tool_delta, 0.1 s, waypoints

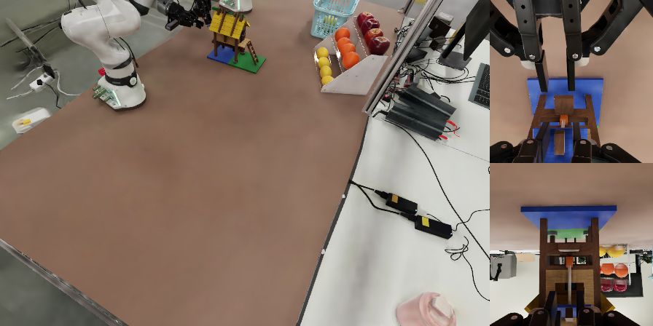R -190 731 1399, 89 23 -39, 40 1 92, 22. L -144 696 1382, 34 93 -14, 41 -2 91, 28. Camera 862, 5 82 58, 100 -6 0

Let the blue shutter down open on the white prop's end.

R500500500500501500499 L500498444500501500517
